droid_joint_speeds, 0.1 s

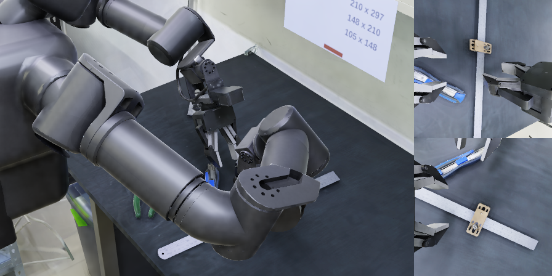R joints -45 -67 55 -112 -119 59 -42, 376 -230 78, 21 24 -95, 33 -93 -16, 60. L joints -76 22 -90 -99 49 51 -27, 394 -103 86, -4 -53 -85, -100 8 0, 42. Camera -327 -981 1020, 48 63 -61, 80 -60 0

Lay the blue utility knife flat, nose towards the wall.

[0.08, -0.08, -0.04, -0.29, 0.49, 0.05, 0.42, 0.40, -0.14, -0.07, -0.18, 0.51, -0.26, -0.39, -0.53, 0.60]
